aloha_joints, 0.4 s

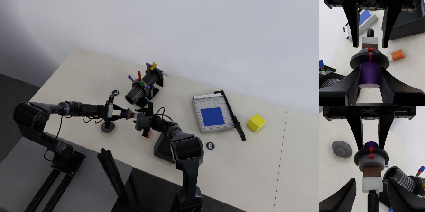R joints 37 101 -46 -66 -41 -3, 280 51 165, 22 87 -44, 78 12 62, 46. L joints -2 79 -21 77 -47 4, 269 120 166, 49 -73 -47, -78 -12 -62, 28. Camera -275 -278 1154, 54 21 -82, 36 -93 0
[-0.033, 1.379, -0.375, 1.351, -0.816, 0.066, 0.28, 0.652, 1.754, -0.806, -1.151, -0.715, -0.049, 0.47]

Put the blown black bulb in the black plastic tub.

[-0.033, 1.379, -0.375, 1.351, -0.816, 0.066, 0.00, 0.652, 1.754, -0.807, -1.149, -0.710, -0.052, 0.41]
